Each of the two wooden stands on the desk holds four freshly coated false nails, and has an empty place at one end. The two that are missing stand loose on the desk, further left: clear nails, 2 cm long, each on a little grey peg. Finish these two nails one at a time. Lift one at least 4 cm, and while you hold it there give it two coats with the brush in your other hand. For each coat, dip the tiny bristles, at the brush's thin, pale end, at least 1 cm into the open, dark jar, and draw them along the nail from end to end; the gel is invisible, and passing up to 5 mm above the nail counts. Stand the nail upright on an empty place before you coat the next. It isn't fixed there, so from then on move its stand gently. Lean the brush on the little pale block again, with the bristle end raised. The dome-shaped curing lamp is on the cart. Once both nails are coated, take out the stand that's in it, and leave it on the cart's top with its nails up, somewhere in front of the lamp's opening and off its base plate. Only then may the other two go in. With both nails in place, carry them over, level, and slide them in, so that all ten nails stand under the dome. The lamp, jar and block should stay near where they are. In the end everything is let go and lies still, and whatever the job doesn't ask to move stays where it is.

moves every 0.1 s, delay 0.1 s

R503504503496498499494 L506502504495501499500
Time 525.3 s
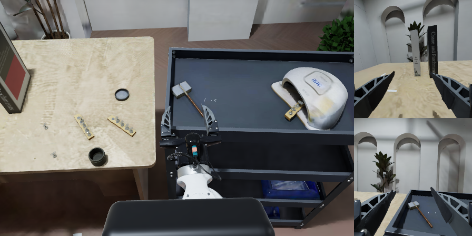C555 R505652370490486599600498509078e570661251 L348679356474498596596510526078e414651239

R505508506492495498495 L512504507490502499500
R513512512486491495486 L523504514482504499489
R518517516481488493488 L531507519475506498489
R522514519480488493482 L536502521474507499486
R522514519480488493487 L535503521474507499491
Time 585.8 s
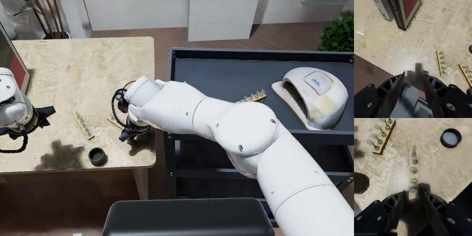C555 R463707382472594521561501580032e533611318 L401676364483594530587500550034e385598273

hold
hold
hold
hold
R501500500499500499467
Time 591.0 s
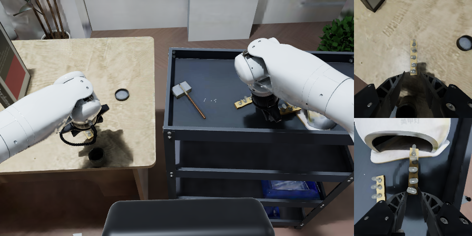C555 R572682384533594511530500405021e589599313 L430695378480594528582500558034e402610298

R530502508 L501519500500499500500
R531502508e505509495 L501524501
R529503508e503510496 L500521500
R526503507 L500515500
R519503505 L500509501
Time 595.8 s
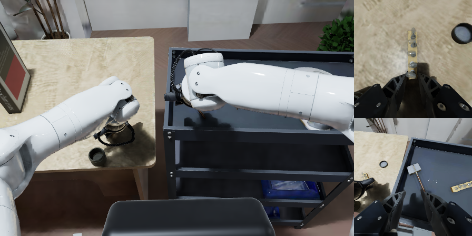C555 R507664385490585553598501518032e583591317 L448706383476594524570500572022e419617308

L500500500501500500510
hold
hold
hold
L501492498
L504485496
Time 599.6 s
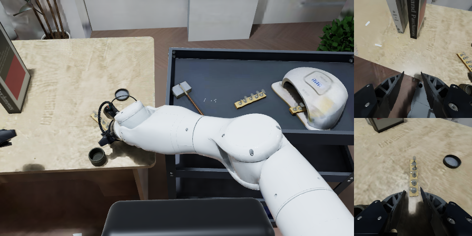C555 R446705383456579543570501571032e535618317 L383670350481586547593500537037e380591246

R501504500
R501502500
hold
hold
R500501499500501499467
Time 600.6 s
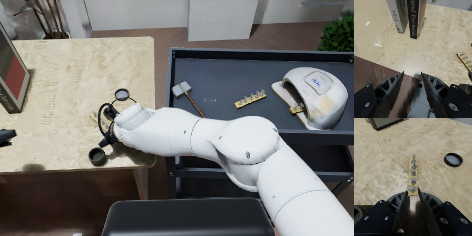C555 R446706383456579543571501571021e535618316 L383670350481586547593500537037e380591246

R500487500
R503472501500501500490
R506461502500502500490
R516456504501511501490
R526458504501520501490
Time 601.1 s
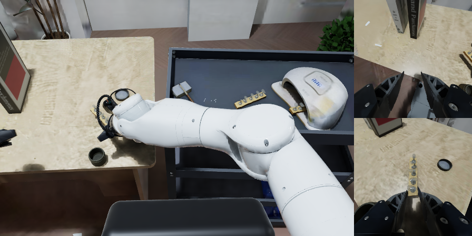C555 R449695383459580545574500567021e541613319 L383670350481586547593500537037e380591246

R530460502500522501490
R531460503500522501490e523502500
R534463503501523501490e520505499
R534468501500523502490
R537475501500522501490
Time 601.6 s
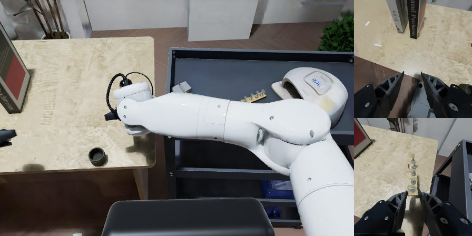C555 R467676385482579558595499531021e552612321 L383670350481586547593500537037e380591246

R540478503501522501490
R544484503501523501490
R546489502500523500490
R548495502500522500490
R549498502500523501490
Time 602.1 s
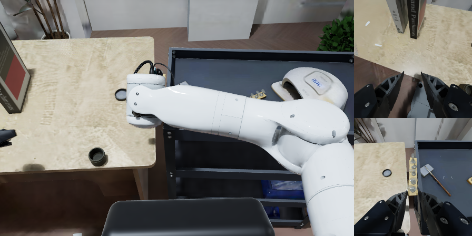C555 R489668387507579561599499489021e559611321 L383670350481586547593500537037e380591246

R551499502500523500490
R551499502500523500490e514480503
R551499501500523500490e513465506
R555496504502523498490
R553498504501523498490
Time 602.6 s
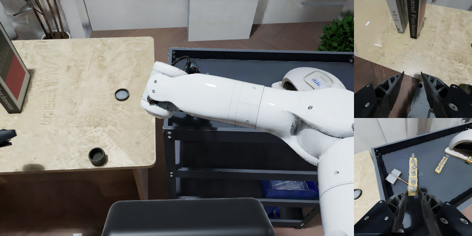C555 R515668388531579552586500449021e565604321 L383670350481586547593500537037e380591246

R551500503500523499490
R550501503501523499490
R550502502501522499490
R552505501500522499490
R554507501500524499490
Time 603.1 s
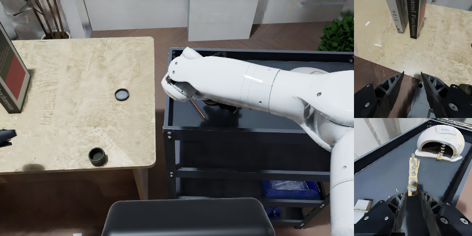C555 R540670389550579536559500419021e568595322 L383670350481586547593500537037e380591246

R548509501500524499490
R541509501501522499490
R525512500501512499490
R514516499500504499490
R506514499e496501501
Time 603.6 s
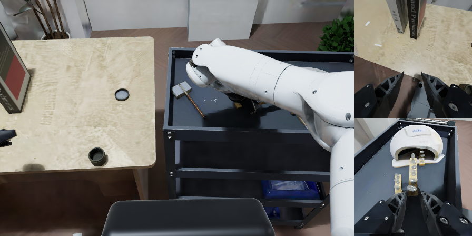C555 R560676390559578518530500405021e568596322 L383670350481586547593500537037e380591246

R503511500e495498501
R501503502
hold
hold
hold
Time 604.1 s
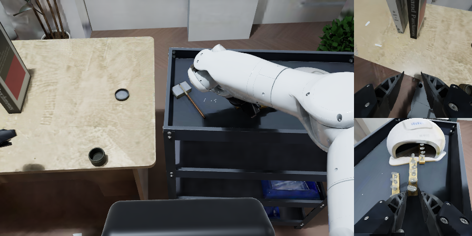C555 R561679390560578518529500404021e567597322 L383670350481586547593500537037e380591246

R506501502
R512502504
R523503507500500501490
R530504510
R534505510
R532505509
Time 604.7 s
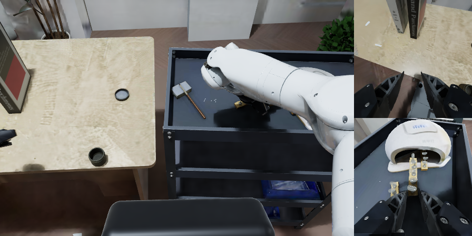C555 R570681394559578519530500405021e570598321 L383670350481586547593500537037e380591246

R531505508
R530505508
R523506505
R516506503
R507506502
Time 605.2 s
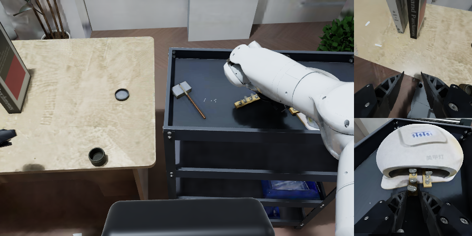C555 R584684398559578518530500405021e574600320 L383670350481586547593500537037e380591246

R502506500e502508498
R499503500e502506498
R498502499
hold
hold
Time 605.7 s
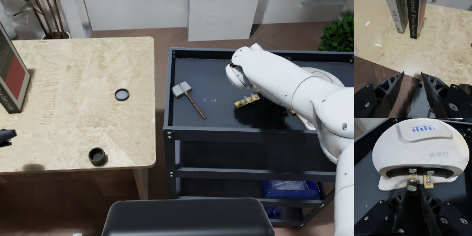C555 R585686398559579518530500404021e574603320 L383670350481586547593500537037e380591246

hold
R501499500501500500514
R501499500501500500507
hold
hold
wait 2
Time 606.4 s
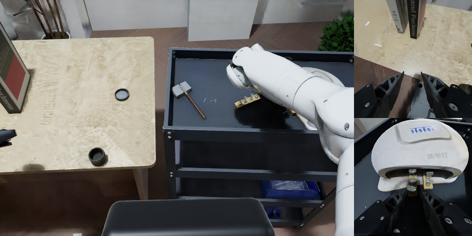C555 R585685398559578519529500404028e574603319 L383670350481586547593500537037e380591246

hold
R495499499
R489498497
R486498496
R486498496
R492499491500500497500
R497500487502500494500
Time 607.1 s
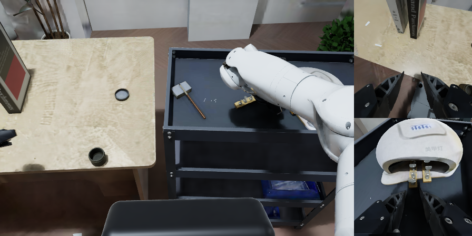C555 R580684396560578519529501404028e574602320 L383670350481586547593500537037e380591246

R500503489501500494500
R503503492500500496500
R503502496
R501502497
R502501498
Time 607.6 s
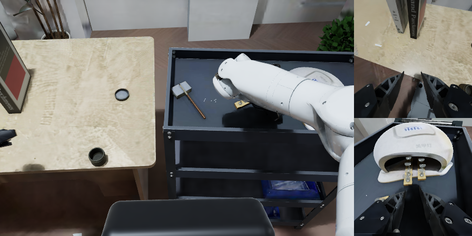C555 R580685393564574521529502404028e575601319 L383670350481586547593500537037e380591246

R501501498
R501501499
R501501499
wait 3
R505501500500499499500
R509501501500498497500
R511501502
R511501503
R513500504
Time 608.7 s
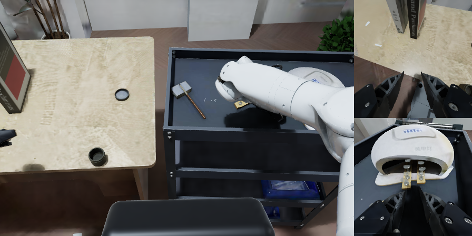C555 R583685393566572522531500405028e575602319 L383670350481586547593500537037e380591246

R513500503e502496500
R512500503e501496500
R514498504
R513499504
R513500504
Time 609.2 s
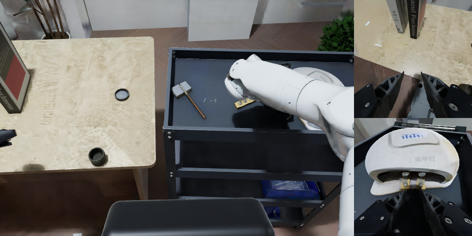C555 R589685395566572522531500405028e577601319 L383670350481586547593500537037e380591246

R512500504
R511500503
R506500501
hold
hold
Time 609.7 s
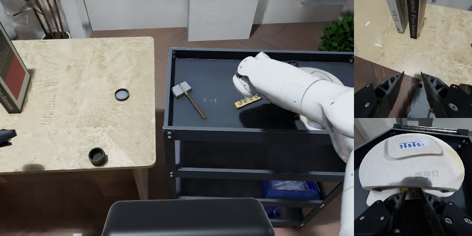C555 R594685397567571522531500405028e578601318 L383670350481586547593500537037e380591246

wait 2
R492500498
R484500496500500501500
R473496494
R467491493500500501500
R460480493
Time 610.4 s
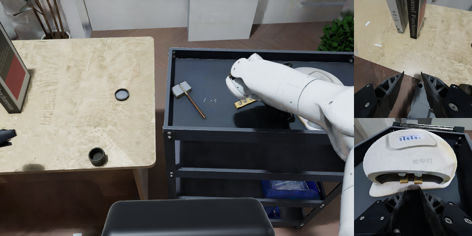C555 R588684394566572521530500404028e577600319 L383670350481586547593500537037e380591246

R457471493
R457475500503492497507
R461483506506486493507
R463492507507481489507
R464494510508478488500e478487506
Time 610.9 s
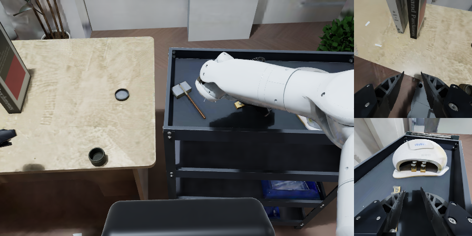C555 R568674393567566533541504409035e571593321 L383670350481586547593500537037e380591246

R463496511508477487506e475488506
R463495513509477486500
R462497512509477487506
R463498511508477487500
R472499508506483490500
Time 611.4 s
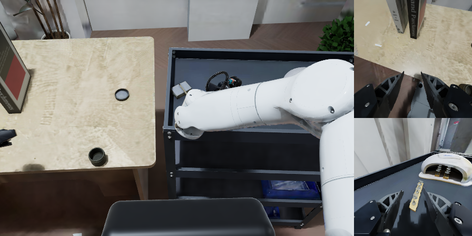C555 R549671399558543569575504434044e560590323 L383670350481586547593500537037e380591246

R480499505504489494500
R490499503502494497500
R496500501
hold
hold
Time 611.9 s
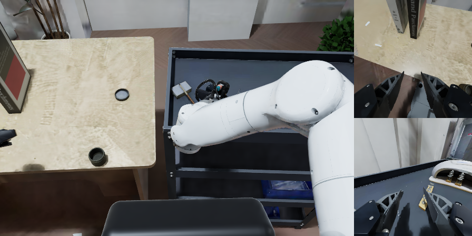C555 R542671401551535579584501445045e556591324 L383670350481586547593500537037e380591246

hold
hold
hold
hold
hold
